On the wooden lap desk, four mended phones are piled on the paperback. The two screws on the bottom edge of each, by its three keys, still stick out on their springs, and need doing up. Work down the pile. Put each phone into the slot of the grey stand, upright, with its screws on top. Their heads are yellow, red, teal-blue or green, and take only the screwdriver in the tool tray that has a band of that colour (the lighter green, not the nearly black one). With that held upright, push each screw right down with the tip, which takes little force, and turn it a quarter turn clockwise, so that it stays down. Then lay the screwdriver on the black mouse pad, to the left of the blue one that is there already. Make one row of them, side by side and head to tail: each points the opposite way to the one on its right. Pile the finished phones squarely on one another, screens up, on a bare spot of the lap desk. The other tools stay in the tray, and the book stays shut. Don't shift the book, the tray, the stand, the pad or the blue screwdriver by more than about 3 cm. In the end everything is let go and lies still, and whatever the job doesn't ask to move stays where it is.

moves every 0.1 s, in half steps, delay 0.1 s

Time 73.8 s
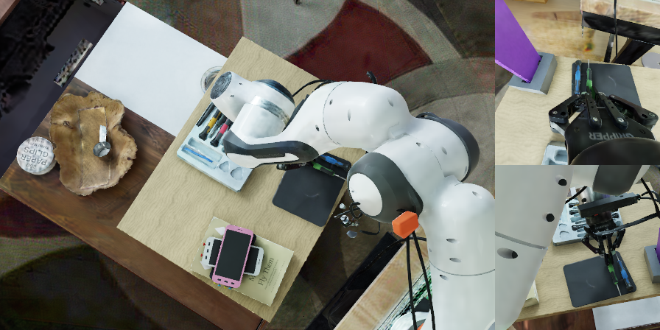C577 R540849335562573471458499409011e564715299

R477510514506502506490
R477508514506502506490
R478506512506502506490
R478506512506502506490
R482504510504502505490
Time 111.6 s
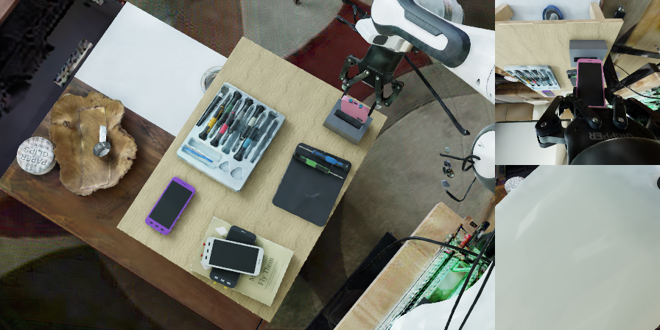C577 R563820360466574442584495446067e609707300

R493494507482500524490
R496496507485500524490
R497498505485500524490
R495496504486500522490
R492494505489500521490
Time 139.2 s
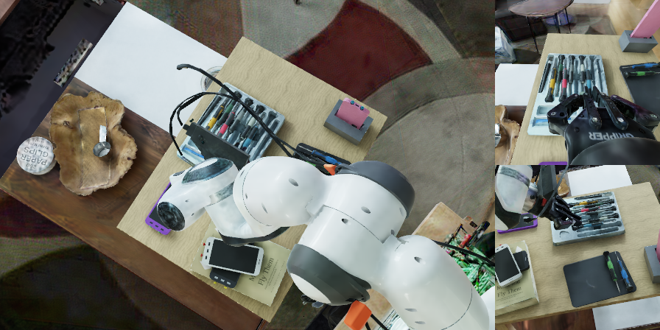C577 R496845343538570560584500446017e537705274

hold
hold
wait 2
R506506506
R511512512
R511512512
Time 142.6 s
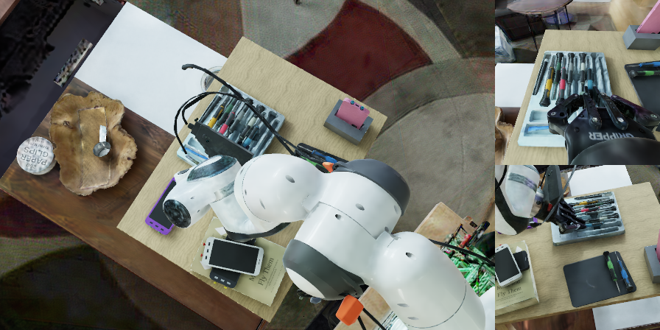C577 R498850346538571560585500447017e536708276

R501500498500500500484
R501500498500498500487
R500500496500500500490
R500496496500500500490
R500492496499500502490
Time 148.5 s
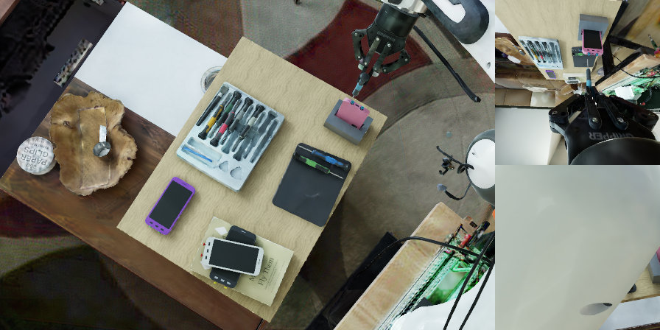C577 R561787364465570438587501451011e605699296

R510516506
R510514506
R510512506
R510510506
R510508506
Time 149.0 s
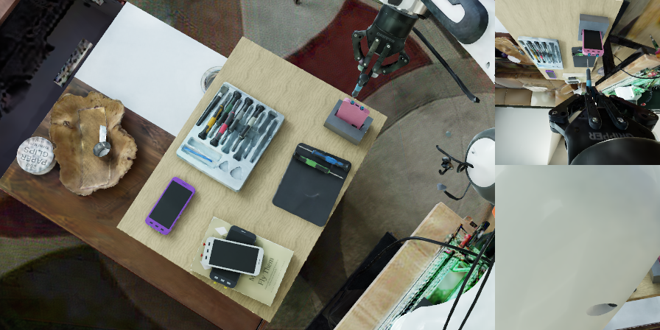C577 R561788364465570438587501451011e605700297

R510508504
R508506503
R507504500
R506502499
R504500498
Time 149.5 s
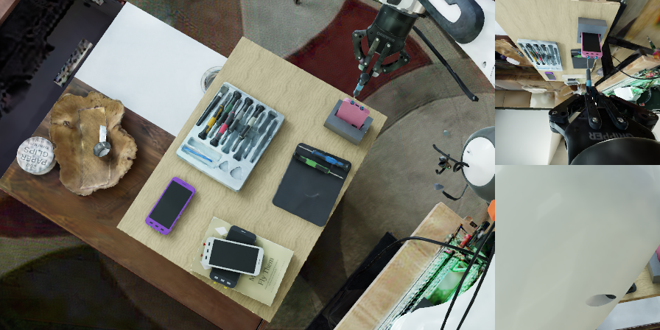C577 R562789364466570438588499452011e604701298

hold
hold
hold
hold
hold
R498500499
hold
hold
R498502499
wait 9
R498502499
hold
hold
R498502499
R500504500
R499504502
R501504503
R501506503
R501506503
R501508503
R501508503
R501510506
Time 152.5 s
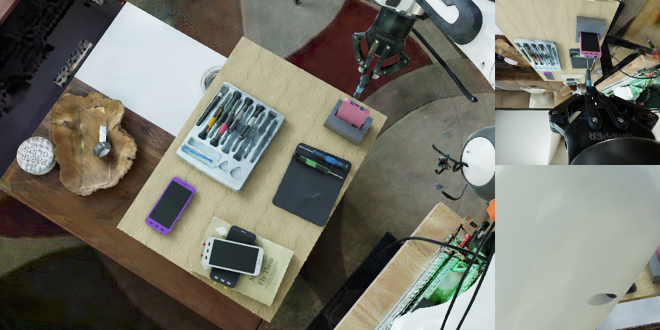C577 R562790363467570437588498452011e604701298

R501508506
R501508506
R501506506
R501506506
R501506506
R501506506
R501504503
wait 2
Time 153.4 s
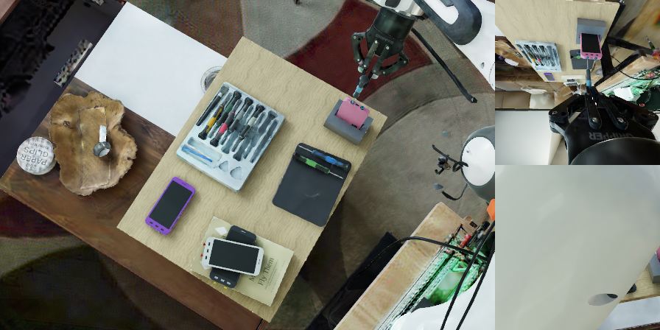C577 R562791364467571437588498452011e604701298

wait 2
R502502501
R502504501
R502504501
R502506501
R503508499
R504512498
R504510498499504502490
R504510498499508502490
R504510498499516502490
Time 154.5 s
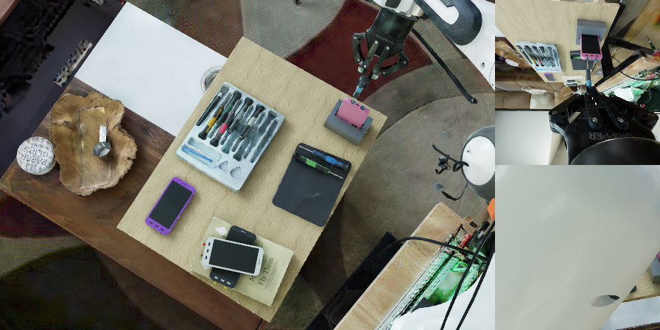C577 R562792364466571438587498451011e604701298

R502510497499524502490
R500510496500532500490
R500510496500536500490
R500510493501538498490
R498510492501538498490
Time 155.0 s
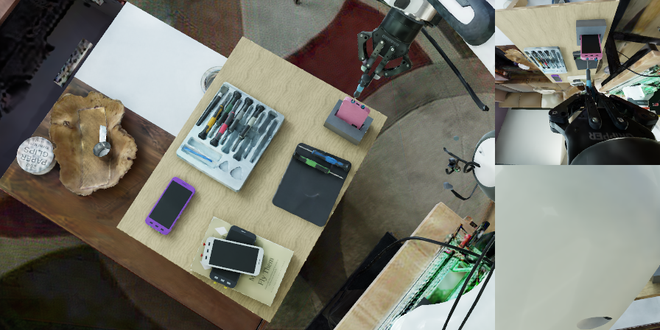C577 R563792365457569443579499439011e607698295

R496510491501538498490
R498510489501538498490
R496510488501540498490
R498510489502540497490
R497506486499538497490
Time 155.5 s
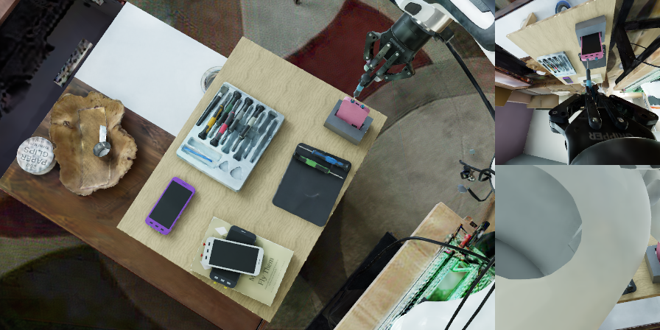C577 R563792365445569454564499423011e610692290

R498508485499538497490
R498506485499538497490
R498506485499540497490
R500506486499540497490
R498506485499538497490
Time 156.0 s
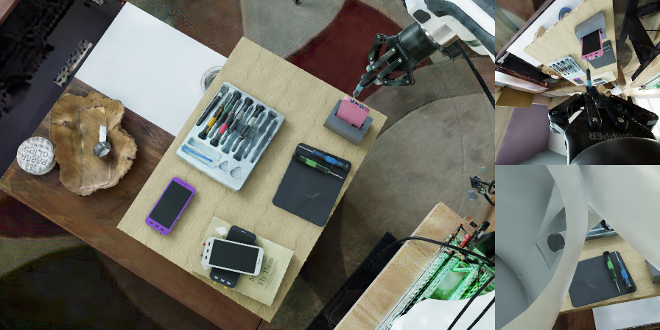C577 R563792365436570467545499411011e611685283

R498506485499538497490
R498506485499538497490
R500506486499540497490
R500506486499540497490
R498506485499540497490
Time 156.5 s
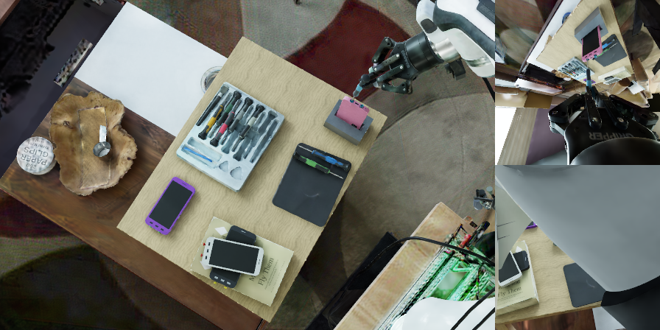C577 R563792364430570483524499403011e609679276

R498506485499538497490
R498506485499538497490
R498506485498538499490
R498506485498538499490
R500506486498538499490
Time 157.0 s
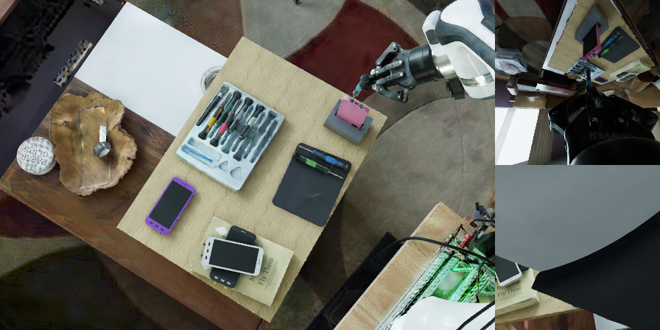C577 R563792364428570499501499400011e606674270

R500506486498538499490
R499506483498538499490
R499506483497538498490
R499506483498538496490
R499506483498538496490
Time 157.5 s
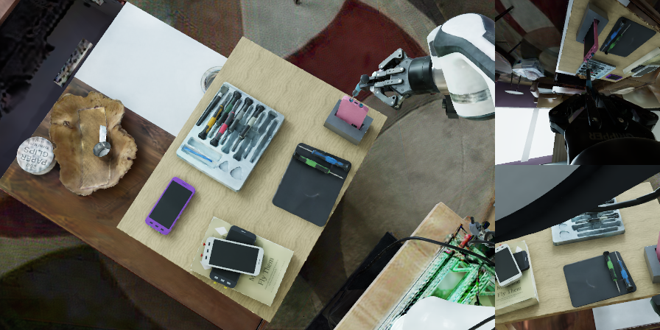C577 R562792364430569515478499402011e602670264

R499506483497538498490
R499506483497538498490
R499506483497538498490
R498506485497536498490
R498504485497534498490
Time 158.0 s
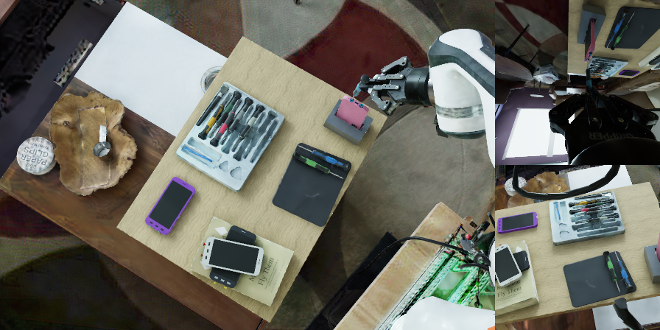C577 R563792364435569531457499410011e597667259

R498504485498528499490
R497502486498524499490
R496498488498516499490
R496492491498508499490
R495486492
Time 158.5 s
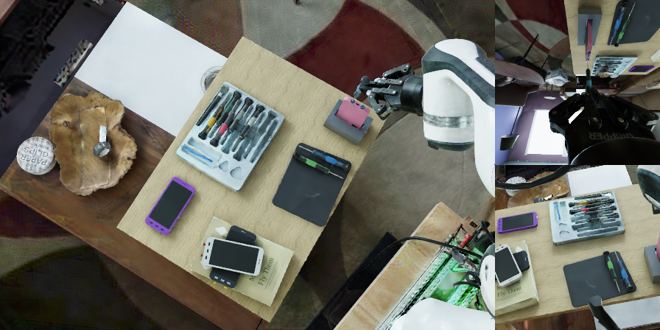C577 R563792363441570539444499417011e594666255

R496480495
R495478497
R495476497
R493478496
R493480496
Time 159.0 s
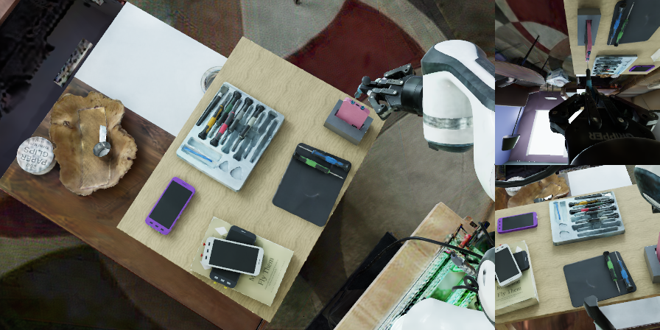C577 R563791362441571540443499418011e593665254

R492482497
R492482497
R492484497
R494484498
R497488498
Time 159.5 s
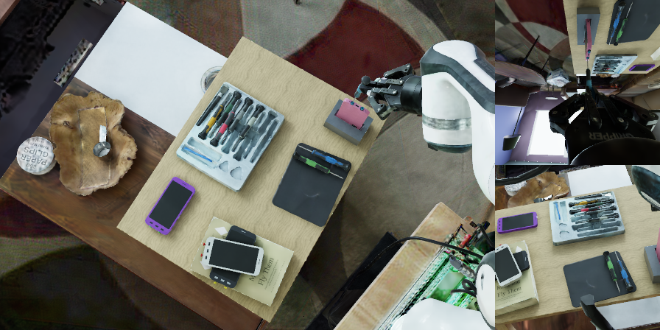C577 R562790362441571540443499418011e592665253

R499494497
hold
hold
hold
hold
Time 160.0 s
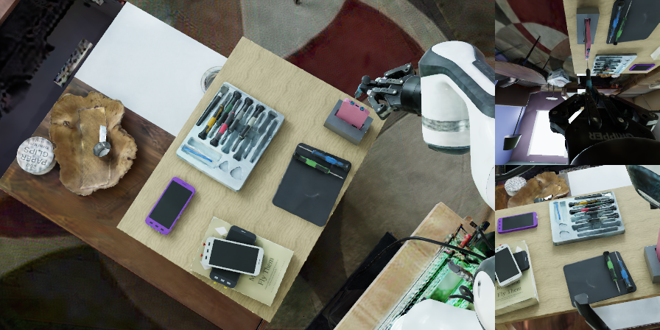C577 R563789362442571540442499418011e591664251

hold
hold
hold
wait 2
R501500503500492500490
R501498503500484500490
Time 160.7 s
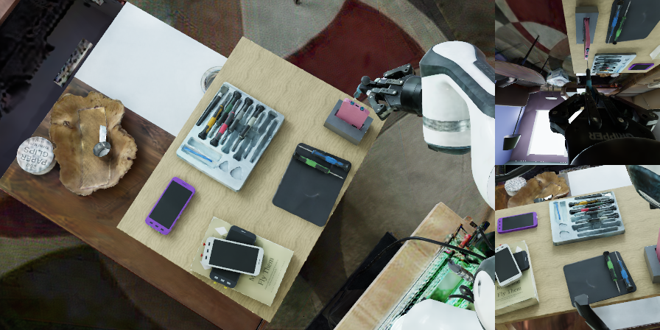C577 R562789361441571539443499418011e592664251

R502498504502470501490
R504496509501460503490
R507496514501454503490
R510498518501450503490
R508500521501448506490
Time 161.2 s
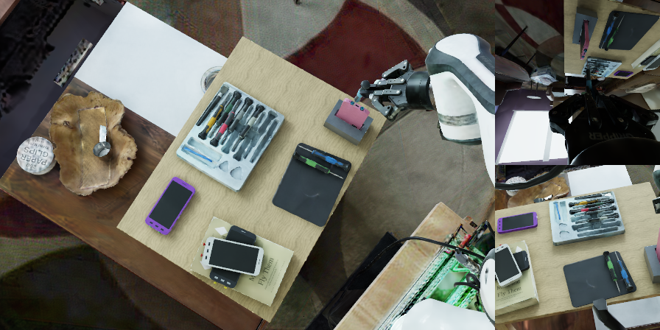C577 R562788359435572524464499407011e594665254

R505500522501448506490
R504502524503446507490
R503502525503446507490
R503500525503444507490
R502498527505444508490
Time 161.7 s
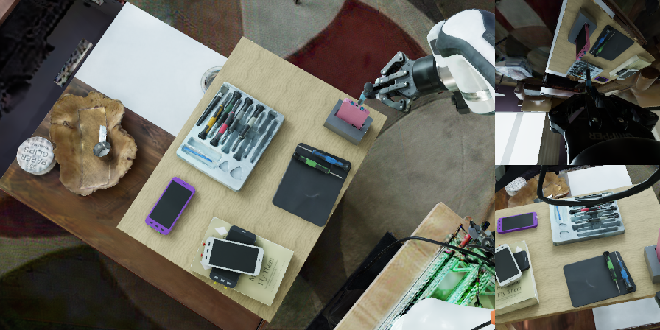C577 R564788358431572499498496400011e601669263

R502498527505444508490
R501498529505444508490
R499498528504444509490
R496498528504444509490
R495498530504442509490
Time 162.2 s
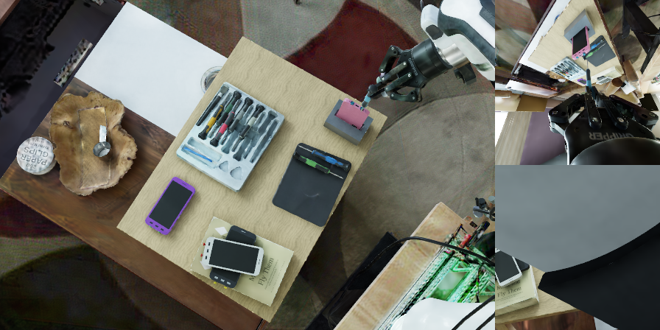C577 R566788357436572474533495406011e607676273

R495498530504442509490
R494498532504442509490
R494498532504444509490
R494498532504444509490
R492498531504442509490
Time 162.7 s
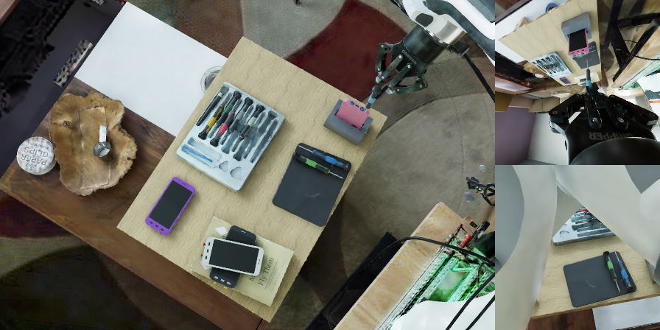C577 R568788357449571452565494424011e608685283

R489498531504446509490
R487498532502452511490
R485500531502464511490
R484500528502472511490
R486502526502482511490
